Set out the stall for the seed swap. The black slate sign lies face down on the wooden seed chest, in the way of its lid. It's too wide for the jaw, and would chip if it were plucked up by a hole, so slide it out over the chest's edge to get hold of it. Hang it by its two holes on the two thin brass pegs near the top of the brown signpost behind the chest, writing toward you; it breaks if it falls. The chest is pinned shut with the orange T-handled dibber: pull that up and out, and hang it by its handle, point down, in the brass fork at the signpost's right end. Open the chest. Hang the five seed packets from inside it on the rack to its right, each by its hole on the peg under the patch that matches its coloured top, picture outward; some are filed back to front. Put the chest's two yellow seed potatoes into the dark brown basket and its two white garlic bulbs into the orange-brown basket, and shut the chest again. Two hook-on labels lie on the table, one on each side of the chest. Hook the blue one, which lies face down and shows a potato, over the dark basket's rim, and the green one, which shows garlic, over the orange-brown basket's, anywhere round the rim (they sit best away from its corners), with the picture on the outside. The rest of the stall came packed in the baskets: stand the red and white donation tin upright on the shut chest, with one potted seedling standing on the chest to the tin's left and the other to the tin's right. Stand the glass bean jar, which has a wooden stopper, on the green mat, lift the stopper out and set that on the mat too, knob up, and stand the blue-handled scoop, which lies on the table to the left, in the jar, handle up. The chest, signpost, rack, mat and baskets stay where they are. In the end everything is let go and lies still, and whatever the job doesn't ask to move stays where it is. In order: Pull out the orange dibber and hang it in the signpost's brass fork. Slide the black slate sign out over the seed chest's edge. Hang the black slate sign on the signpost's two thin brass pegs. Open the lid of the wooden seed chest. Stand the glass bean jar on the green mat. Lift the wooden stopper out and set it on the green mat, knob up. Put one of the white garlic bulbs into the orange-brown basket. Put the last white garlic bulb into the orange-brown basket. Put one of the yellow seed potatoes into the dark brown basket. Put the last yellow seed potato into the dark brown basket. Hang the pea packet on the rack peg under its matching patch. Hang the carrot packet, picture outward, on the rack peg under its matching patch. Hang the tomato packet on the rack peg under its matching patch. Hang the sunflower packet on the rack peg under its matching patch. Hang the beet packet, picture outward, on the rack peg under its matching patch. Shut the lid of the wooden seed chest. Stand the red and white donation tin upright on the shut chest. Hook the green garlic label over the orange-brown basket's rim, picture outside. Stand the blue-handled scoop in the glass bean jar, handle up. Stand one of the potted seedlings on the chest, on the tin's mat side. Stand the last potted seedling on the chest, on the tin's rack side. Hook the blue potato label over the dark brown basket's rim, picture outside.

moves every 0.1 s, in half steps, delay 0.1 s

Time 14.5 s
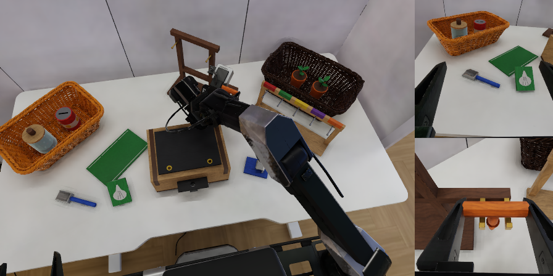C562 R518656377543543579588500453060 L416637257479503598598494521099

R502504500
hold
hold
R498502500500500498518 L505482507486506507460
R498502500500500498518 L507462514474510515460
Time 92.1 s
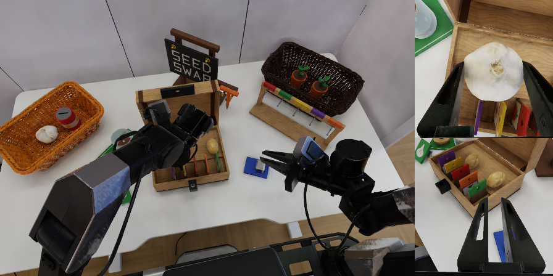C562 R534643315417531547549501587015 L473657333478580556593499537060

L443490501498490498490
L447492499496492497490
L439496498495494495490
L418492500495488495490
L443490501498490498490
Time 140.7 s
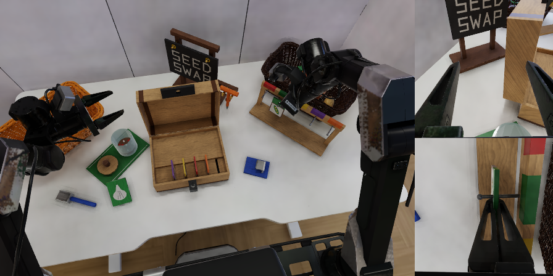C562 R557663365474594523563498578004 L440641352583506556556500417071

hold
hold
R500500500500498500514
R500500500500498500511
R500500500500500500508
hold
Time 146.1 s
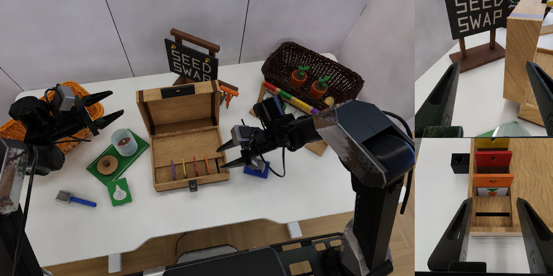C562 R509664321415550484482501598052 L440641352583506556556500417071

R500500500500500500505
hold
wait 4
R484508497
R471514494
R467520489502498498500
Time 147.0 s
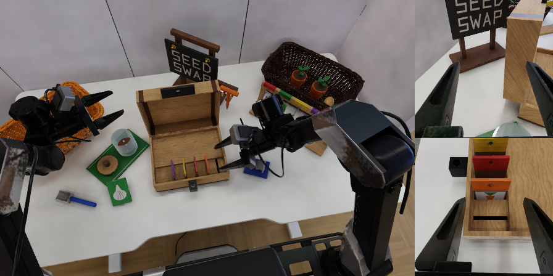C562 R507664322414549485482500598061 L440641352583506556556500417071

R475520491
R481516494
R485514495
R487512495
R487512495
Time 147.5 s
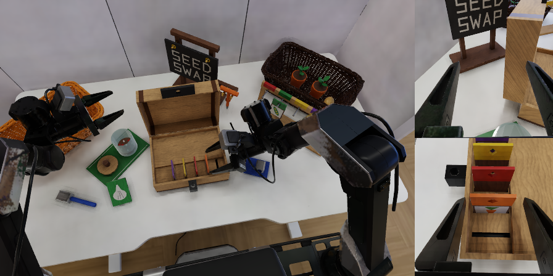C562 R501667320415550484482499598061 L440641352583506556556500417071

R487512495
R487512495
R493508496
R496506497
R500504500
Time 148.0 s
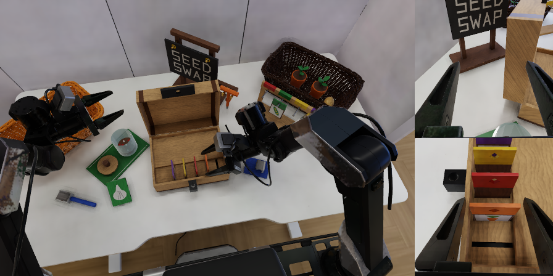C562 R498669320415550484481499598061 L440641352583506556556500417071

R500504500
R500504500
R500504500
hold
hold
hold
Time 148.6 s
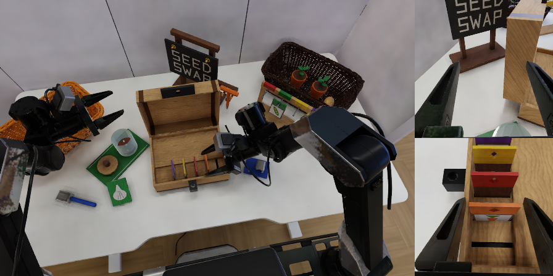C562 R498669320415550484481499598061 L440641352583506556556500417071

hold
R500500500500500498460
R500500500500500498460
R500498500502500500460
R500500498500500500460
R500500500500500500460
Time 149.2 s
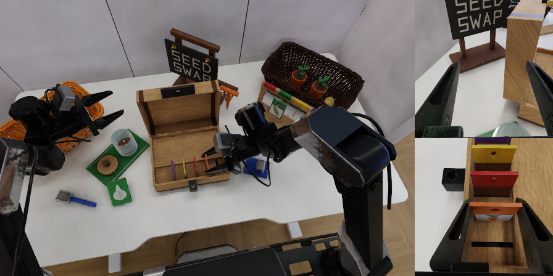C562 R498669320415551485482499598045 L440641352583506556556500417071

R500500500500500500460
R500460500
R500422500
R506398509504510503490
R512394519505522505490
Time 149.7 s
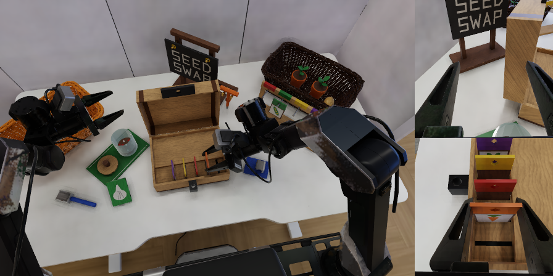C562 R499662319416552485483501599045 L440641352583506556556500417071

R521412527504532503490
R526422532504538503490
R530432531504540503490
R531436527504538503490
R536452522504540503490
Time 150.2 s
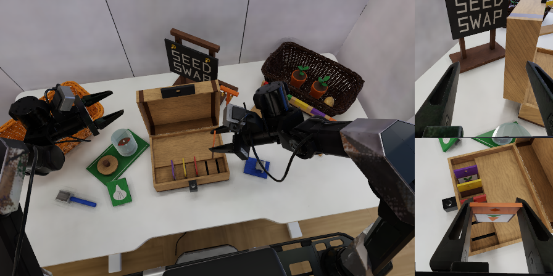C562 R504643326415552511513500599045 L440641352583506556556500417071

R541464519504540503490
R546480513502538502490
R547486512502540502490
R549496508502540500490
R550500504502538500490
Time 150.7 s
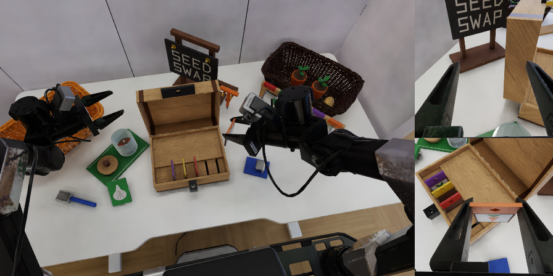C562 R514637331425551542548499588045 L440641352583506556556500417071

R552504504502540502490
R551506502502538502490
R551512500500538500490
R553514501500538500490
R551516498500538502490
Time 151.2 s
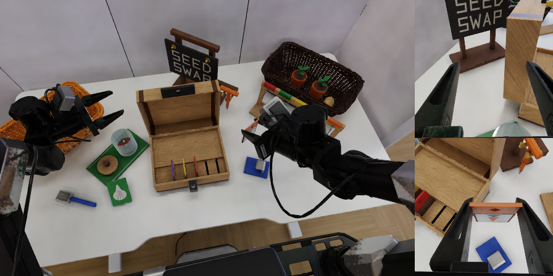C562 R528639334445551567577498564045 L440641352583506556556500417071

R553518499502538502490
R553522499502538500490
R555524499500538500490
R554526497500538500490
R555526499500538500490
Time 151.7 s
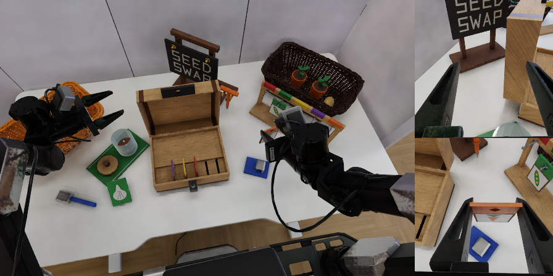C562 R542644334473550582595498533045 L440641352583506556556500417071

R554528497498538500490
R555528499500540500490
R553532499498538500490
R556534497498538500490
R558532497498540500490
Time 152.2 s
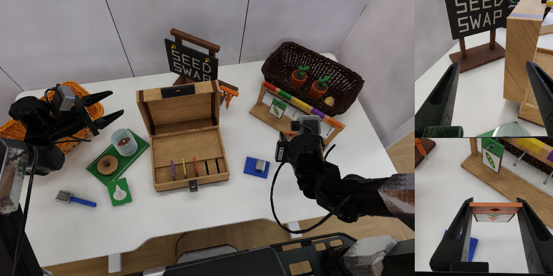C562 R557650334503549587600499497045 L440641352583506556556500417071

R558534497498540498490
R557534499498540498490
R560534498496540497490
R559532500496540497490
R553526501498536500490
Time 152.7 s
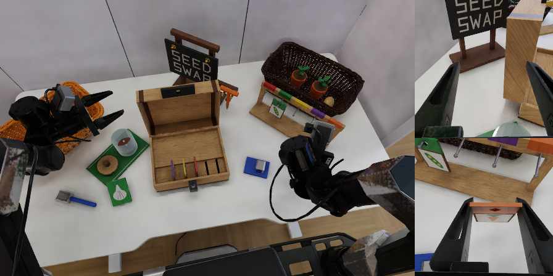C562 R571657334534549581592499462045 L440641352583506556556500417071

R534518503498524500490
R529512510498514500490
R525508515500512500490
R525506515502512500490
R520506514502508500490
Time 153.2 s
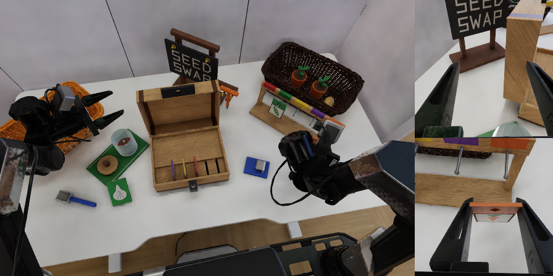C562 R580661335548549573584498447045 L440641352583506556556500417071

R516504511500506500490
R516504509500506500490
R514504509500506502490
R514504509500506502490
R512502511
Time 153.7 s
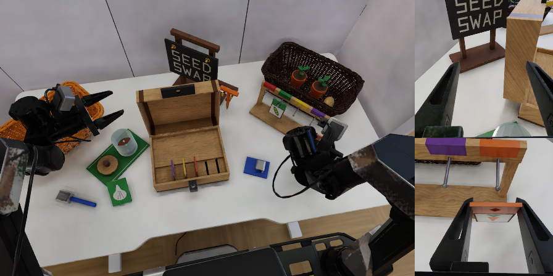C562 R584662337552549570581498442045 L440641352583506556556500417071

R507502507
R501502504
hold
hold
hold
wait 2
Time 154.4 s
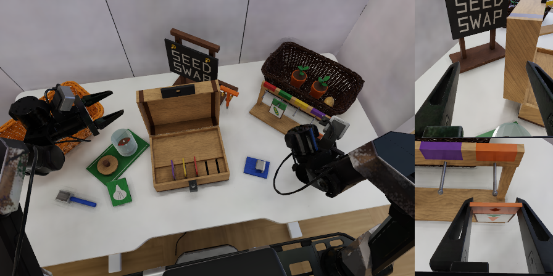C562 R585662338552549570581498441045 L440641352583506556556500417071

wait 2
R502498502
R505496505
R507496507
R506498509
R505500507
R503500505
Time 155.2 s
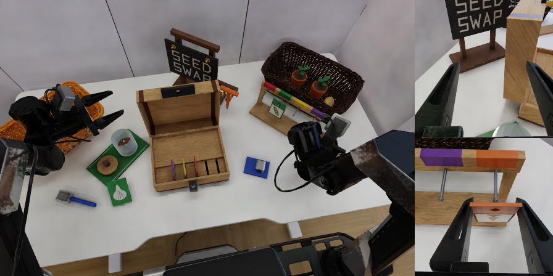C562 R586662339552549570581498441045 L440641352583506556556500417071

R503500505
R505500505
R505500505
R505500505
R503500505
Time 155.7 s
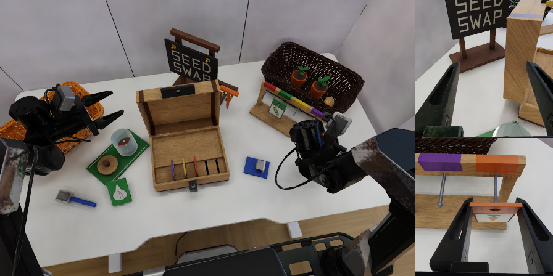C562 R587662340552549570581498441045 L440641352583506556556500417071

hold
hold
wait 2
R505500505
R508500510
R510500512
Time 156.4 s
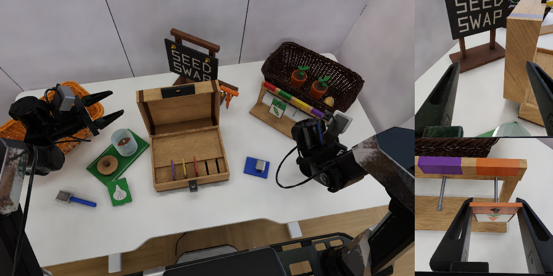C562 R587662342552549570581498441045 L440641352583506556556500417071

R510502512
R510502512
R512502513
R509500508
R504500503
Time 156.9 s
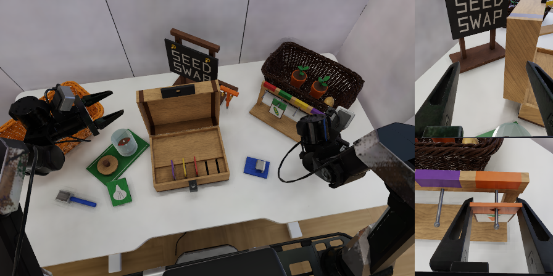C562 R590662345552549570581498441045 L440641352583506556556500417071

hold
hold
hold
R500500500500502500514
R500500500500502500508
R500500500500500500506
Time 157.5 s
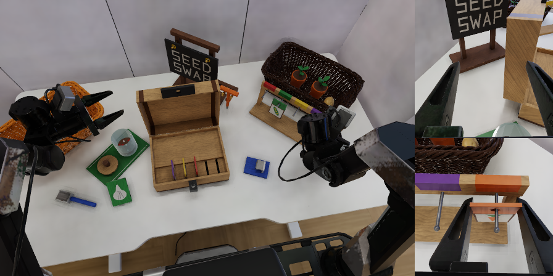C562 R590662345552549570581499441050 L440641352583506556556500417071

hold
hold
hold
R479488481
R459476463498496500500
R456472467498492500500
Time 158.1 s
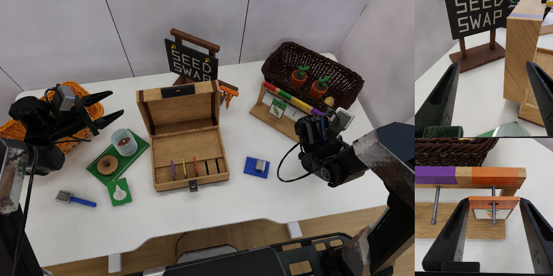C562 R588662342553551568580497440054 L440641352583506556556500417071

R448478477495488503500
R435492479491486504500
R422494480489482504500
R449494490493486503500
R449494490493486503500
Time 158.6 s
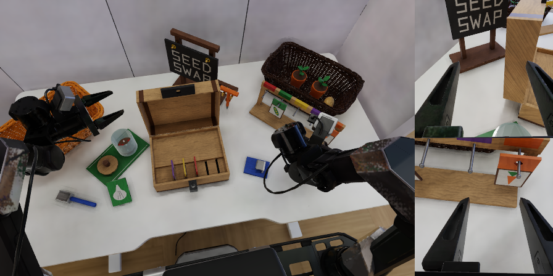C562 R574660336545556569586494449054 L440641352583506556556500417071

R438498481489484504500
R420496480487480505500
R447496489493486503500
R447496489493486503500
R437500481487484503500
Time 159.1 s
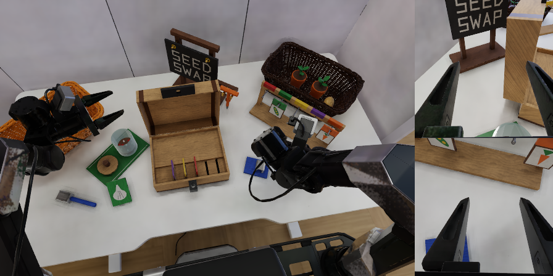C562 R561659332535563570591493460054 L440641352583506556556500417071

R420500480487480505500
R447498487493488503500
R450500486491488502500
R438502481487484503500
R423500478487482503500
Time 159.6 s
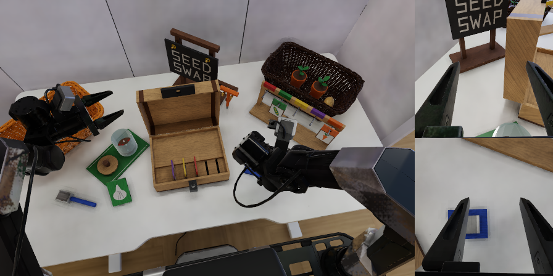C562 R547659328525570567596492471054 L440641352583506556556500417071

R447498487491488502500
R447500487491486502500
R438500481489484504500
R423502476487482503500
R450500486491488502500
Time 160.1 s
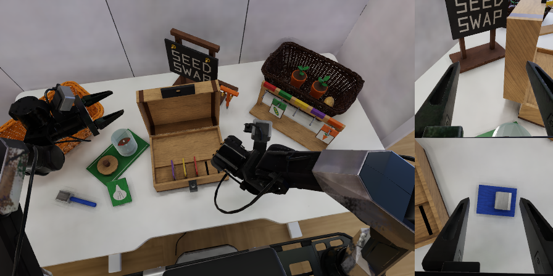C562 R532659324515577562599493485054 L440641352583506556556500417071

R450500486491488502500
R439500479487484503500
R423500476487482505500
R450500486491488502500
R450500486491488502500
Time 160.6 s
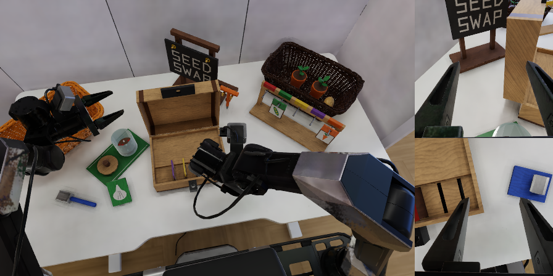C562 R518660319506583556600495497054 L440641352583506556556500417071

R437502479487484502500
R429502479487482503500
R448502485491488502500
R460500488493492503500
R462500486493490503500
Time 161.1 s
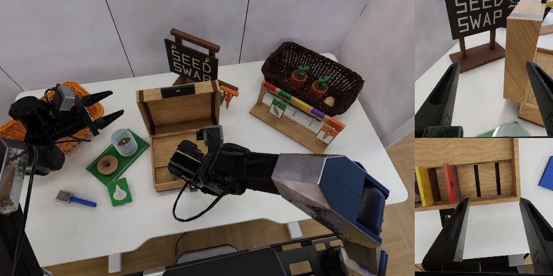C562 R505660315499587548600497508054 L440641352583506556556500417071

R462500488494490501500
R469500490496492501500
R475500491496494501500
R481500492496494501500
R481500494496494501500
